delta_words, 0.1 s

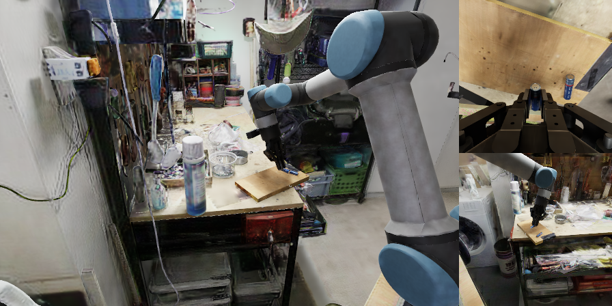R 190 482 885, 32 90 -29, 64 2 77, 13. Camera 560, -1 44 90, 100 1 0

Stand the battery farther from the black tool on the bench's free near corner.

R up 1 near 10 tipaway 3 ccw 1 tipleft 5 close 13
